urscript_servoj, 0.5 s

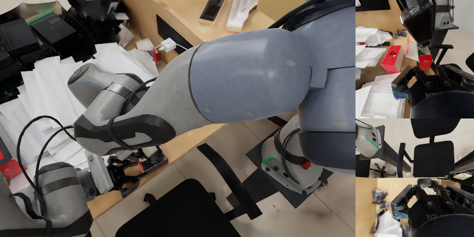R joints -73 -29 122 -122 35 106 28, 241 -75 100, -42 -20 -89, -2 98 -21, 42. L joints -27 25 -21 -142 -121 136 -9, 244 -18 35, -11 -86 -50, -99 13 0, 43. Camera -7 18 810, 38 -29 -88, -59 -80 1
servoj([-1.2790, -0.5143, 2.1222, -2.1309, 0.6133, 1.8488, 0.4869]) # right
rq_move(132) # right
servoj([-0.4652, 0.4320, -0.3590, -2.4772, -2.1188, 2.3766, -0.1584]) # left
rq_move(130) # left

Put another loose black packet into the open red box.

servoj([-1.2793, -0.5380, 2.1245, -2.1268, 0.6237, 1.8507, 0.4774]) # right
rq_move(249) # right
